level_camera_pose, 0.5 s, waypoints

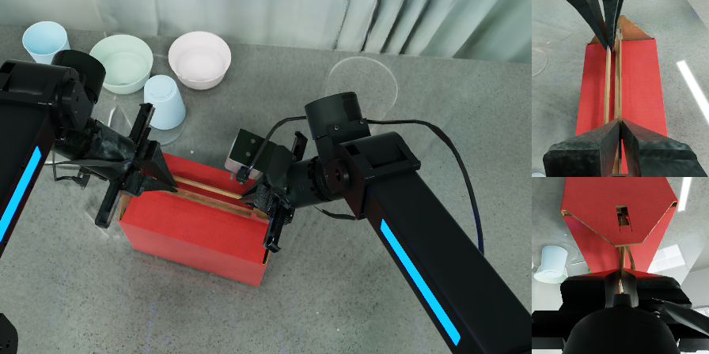R 29 646 250, -64 77 9, -28 -12 -95, 2. L -79 644 265, 65 76 -9, -27 13 -95, 2. Camera 853, 8 91 40, 100 -8 0
R507661313436577509472488405002 L480661316565576491473513405002

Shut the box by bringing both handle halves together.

R507663312436577509472488405000 L480662316565576490473511404000
